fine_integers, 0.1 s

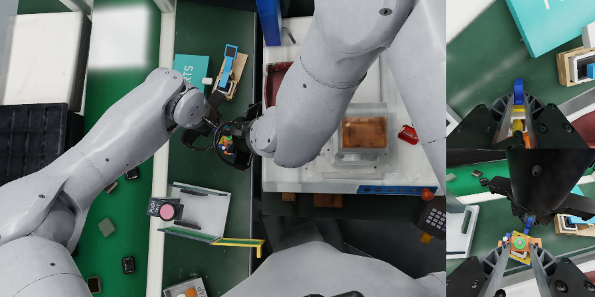R 313 58 40, 33 47 -82, 82 -57 0, 28. L 360 92 -8, -7 -5 -100, 59 -81 0, 14. Camera 136 -40 829, 20 15 -97, -31 -93 -21
31339,5820,3997,-24412,-12816,-7678,2782,35969,9164,-820,29573,9615,-1307,1391

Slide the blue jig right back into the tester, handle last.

31340,5654,3999,-24552,-12616,-7721,0,35969,9164,-820,29573,9615,-1307,0
